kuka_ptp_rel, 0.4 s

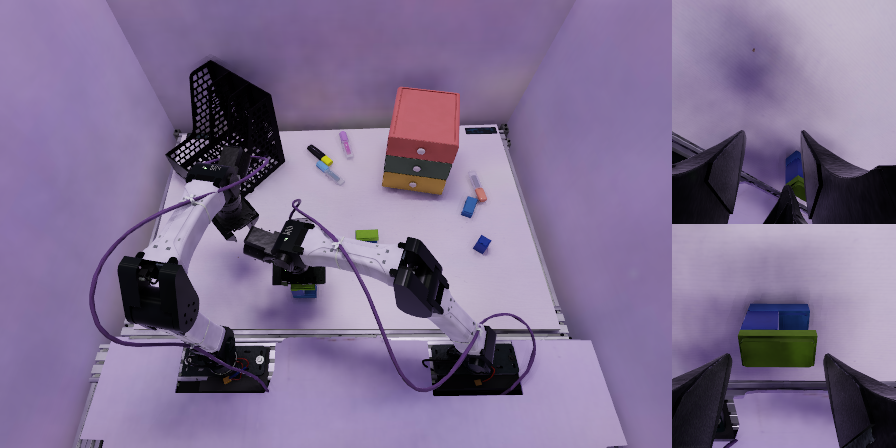R joints 69 129 119 -73 18 68, 179 115 83, 33 0 -94, 1 -100 1, 74. L joints -11 88 78 -69 -15 -51, 285 268 149, 23 22 -95, 67 -74 -1, 43. Camera -185 8 952, 52 2 -86, 0 -100 -2

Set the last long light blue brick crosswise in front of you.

R: PTP_REL {A1 -2.14, A2 -8.27, A3 -8.56, A4 0.27, A5 -0.11, A6 -0.25}
R: GRIP(74.3)
L: GRIP(43.6)
